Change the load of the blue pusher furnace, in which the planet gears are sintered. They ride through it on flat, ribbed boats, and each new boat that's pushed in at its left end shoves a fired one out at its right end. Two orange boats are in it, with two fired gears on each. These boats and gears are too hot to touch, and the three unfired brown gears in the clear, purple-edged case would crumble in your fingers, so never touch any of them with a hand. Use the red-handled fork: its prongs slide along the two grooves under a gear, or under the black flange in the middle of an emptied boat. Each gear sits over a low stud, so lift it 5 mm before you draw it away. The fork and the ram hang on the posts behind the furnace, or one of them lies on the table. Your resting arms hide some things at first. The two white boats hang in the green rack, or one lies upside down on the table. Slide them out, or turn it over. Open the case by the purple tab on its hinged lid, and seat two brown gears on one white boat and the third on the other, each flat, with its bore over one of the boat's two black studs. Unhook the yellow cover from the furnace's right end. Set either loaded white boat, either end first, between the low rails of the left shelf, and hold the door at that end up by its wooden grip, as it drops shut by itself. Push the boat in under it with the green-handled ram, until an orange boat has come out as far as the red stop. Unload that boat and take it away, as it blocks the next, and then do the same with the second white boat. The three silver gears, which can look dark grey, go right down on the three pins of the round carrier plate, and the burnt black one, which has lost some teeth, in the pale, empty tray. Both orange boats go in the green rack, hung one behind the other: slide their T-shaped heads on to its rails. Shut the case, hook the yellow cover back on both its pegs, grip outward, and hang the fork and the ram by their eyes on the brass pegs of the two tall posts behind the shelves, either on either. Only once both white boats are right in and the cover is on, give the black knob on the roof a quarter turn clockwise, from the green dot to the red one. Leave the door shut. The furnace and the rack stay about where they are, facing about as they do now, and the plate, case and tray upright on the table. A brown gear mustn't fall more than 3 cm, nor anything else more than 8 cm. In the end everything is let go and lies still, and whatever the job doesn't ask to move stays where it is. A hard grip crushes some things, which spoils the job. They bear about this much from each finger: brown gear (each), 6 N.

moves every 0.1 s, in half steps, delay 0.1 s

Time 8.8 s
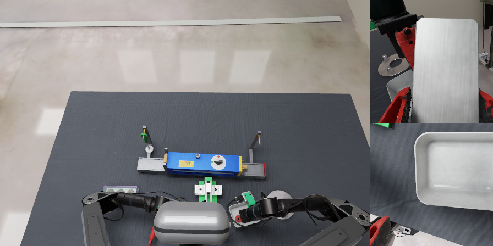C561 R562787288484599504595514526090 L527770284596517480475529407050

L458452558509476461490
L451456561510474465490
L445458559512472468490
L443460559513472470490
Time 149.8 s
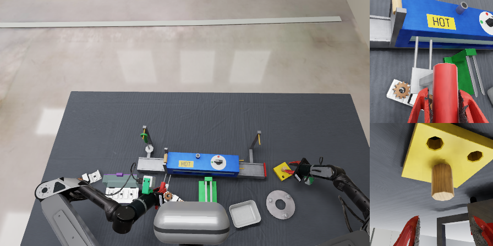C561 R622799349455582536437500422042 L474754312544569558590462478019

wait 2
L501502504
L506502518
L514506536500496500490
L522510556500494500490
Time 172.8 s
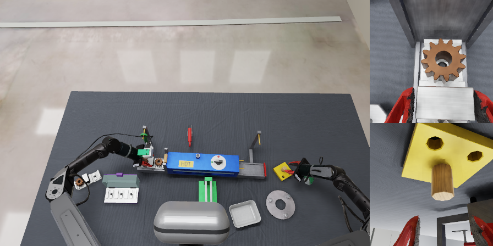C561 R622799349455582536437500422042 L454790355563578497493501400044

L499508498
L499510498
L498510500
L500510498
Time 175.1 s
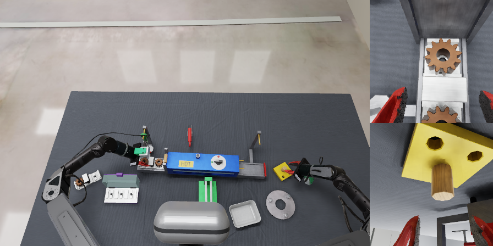C561 R622799349455582536437500422042 L451787356563578498493503400057

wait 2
L487496495495486505500
L478496491492472508500
L470494489496468509500
L468494488496468509500
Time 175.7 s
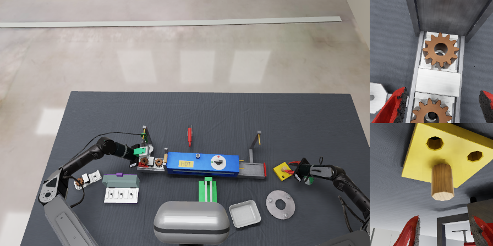C561 R622799349455582536437500422042 L448786354559581503509497400057

L479496491497482503500
L479496491497482503500
L476496490494472507500
L483494492499482506500
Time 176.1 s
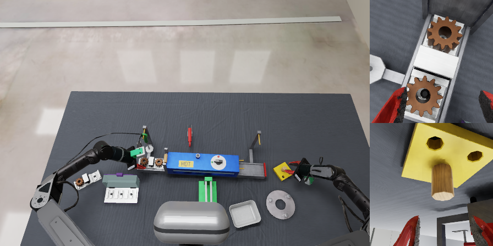C561 R622799349455582536437500422042 L445786352555583508525493403057

L481494494499482506500
L478496491494474507500
L481496492497484505500
L479496491497482505500
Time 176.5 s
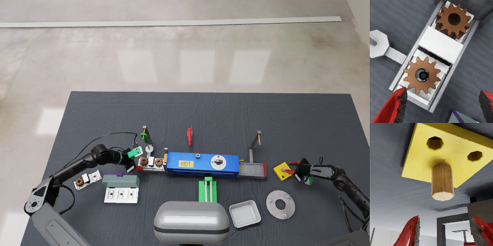C561 R622799349455582536437500422042 L441785350550586514540491409057

L476496488494472509500
L482496490496482507500
L482494490497484505500
L478494489494474507500
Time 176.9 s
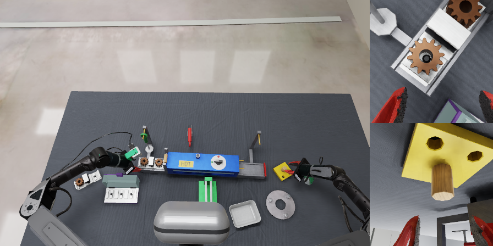C561 R622799349455582536437500422042 L437785348544588518554490416057

L481496492497482505500
L481496492496482507500
L476496488494472509500
L486496491497484505500
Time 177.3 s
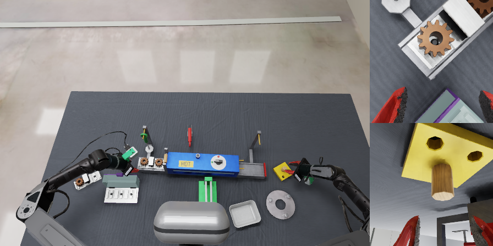C561 R622799349455582536437500422042 L433784346536591520568489428057

L481496492497484505500
L476496488494474509500
L483496492497482505500
L485494493497482505500
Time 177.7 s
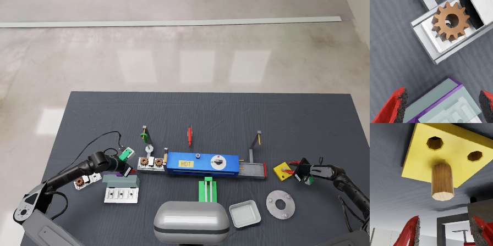C561 R622799349455582536437500422042 L429784344529593522580490440057

L478494491494474507500
L485496493497484505500
L485496493497484505500
L482496490494480507500
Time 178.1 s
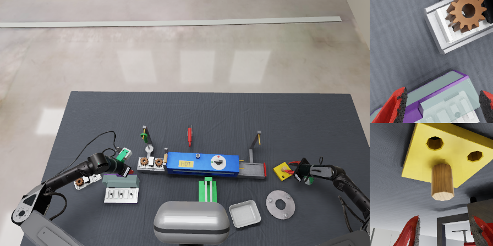C561 R622799349455582536437500422042 L426783342522595522587490452057

L481496492496482507500
L485494494497482505500
L485496493497482505500
L487496495497484505500
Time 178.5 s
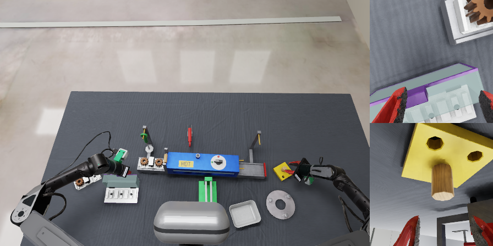C561 R622799349455582536437500422042 L422783340514597521594493468057

L489496495497486505500
L495496497499492504500
L495498497500494502500
L493498496500490502500
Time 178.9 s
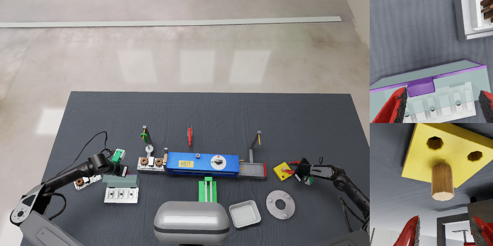C561 R622799349455582536437500422042 L421782339511597520597495475057

L491498496497490503500
L493498496497492503500
L494498499499490504500
L494498499499492504500
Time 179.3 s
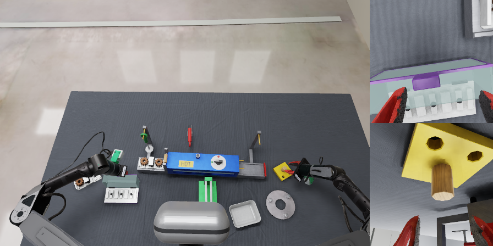C561 R622799349455582536437500422042 L419782338507598519598496482057

L497498497500496502500
L499498498500494502500
L497498497498494501500
L496498499498496501500
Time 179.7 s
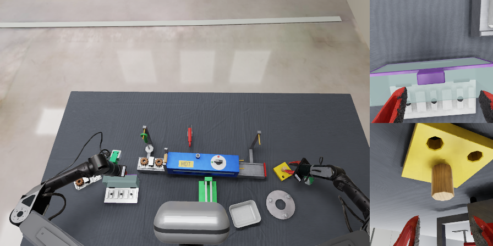C561 R622799349455582536437500422042 L418782338505598518599497487057

L498498500500494502500
L499498498500494502500
L499498498498496501500
L498498500498496501500
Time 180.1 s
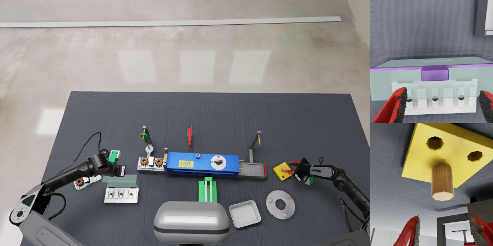C561 R622799349455582536437500422042 L417782337503599517600498491057

L498498500500494502500
L499498498500494502500
L499498498498494501500
L498498500
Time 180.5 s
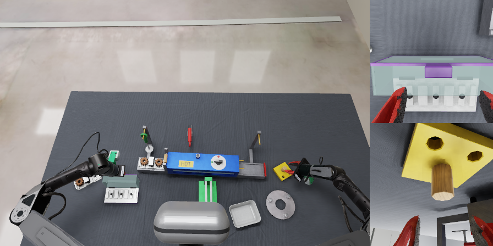C561 R622799349455582536437500422042 L416782336501599515600500496057

L500500500500498500500
hold
hold
hold
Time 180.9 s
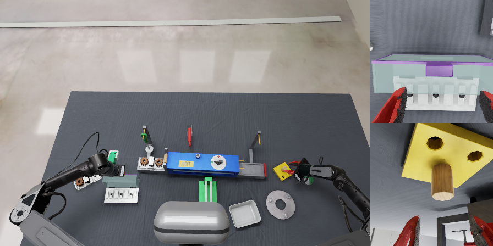C561 R622799349455582536437500422042 L416781336501599515600500497057

hold
L499512504500500502495
L497524505500500502495
L500522502498500501495
L498526500498500501495
L499530504
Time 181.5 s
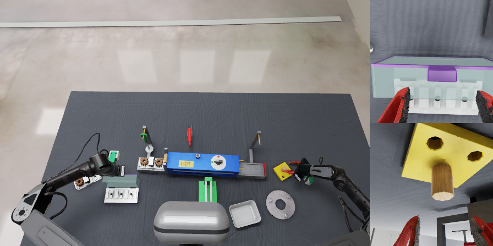C561 R622799349455582536437500422042 L415784337499599515600501497050

L500532502
L502530500
L504528501
L504530501
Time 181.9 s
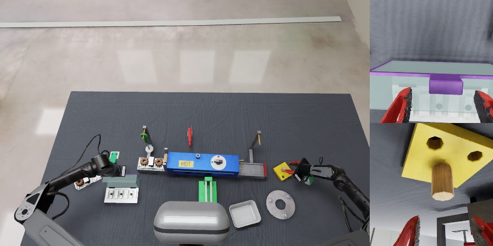C561 R622799349455582536437500422042 L415789338499599515600501498048

L502522500
L502516499
L502510500
L502510500
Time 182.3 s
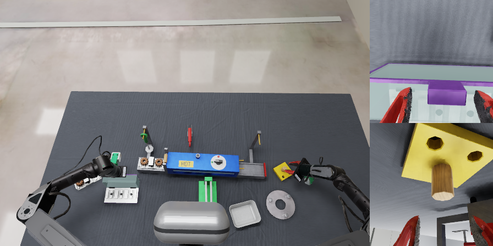C561 R622799349455582536437500422042 L415792338499599515600501498048

L502508500498500500495
L502506499498500500495
L502504499500502500495
L500504498500500500495
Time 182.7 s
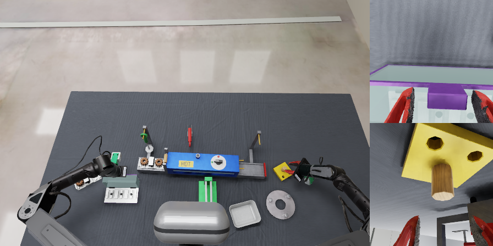C561 R622799349455582536437500422042 L415792339499599515600501498043

L500504498498500500495
L500502498500500500495
L502500500500500500495
L502502499500500500495
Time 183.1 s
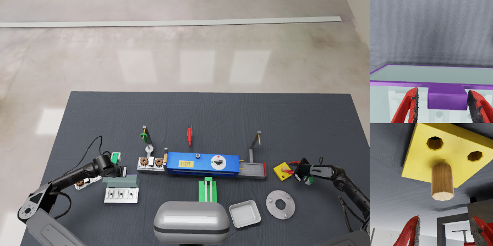C561 R622799349455582536437500422042 L415793338499599514600501498035

L500500500500500500495
L500500500500502500495
L500500500500500500495
L500500500500500500495
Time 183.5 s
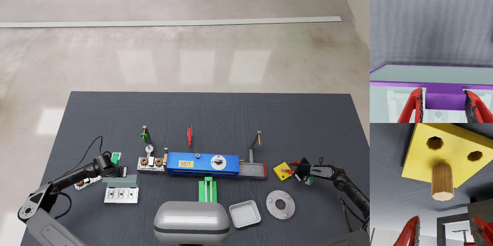C561 R622799349455582536437500422042 L415793338499599514600501498030

L498500500500500500495
L498500500500500500495
L498496489506500499508
L499490479513500499500
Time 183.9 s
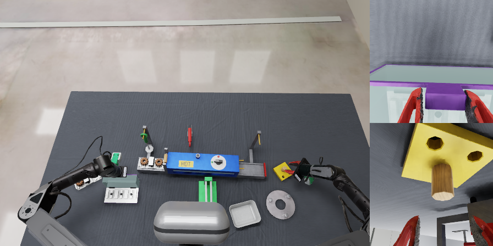C561 R622799349455582536437500422042 L415793338499599515600501498030

L497490479513500499500
L496492474512500501500
L497490470515500499500
L498492475511500498500
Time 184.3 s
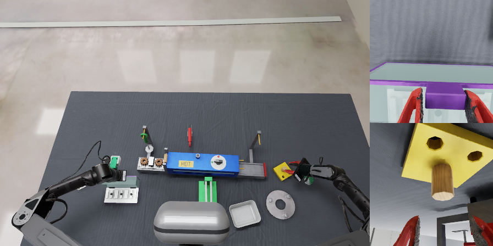C561 R622799349455582536437500422042 L415791335499597525600501498030

L496494474510500500500
L496496472514500501500
L498498475508502500500
L496498472509502498500
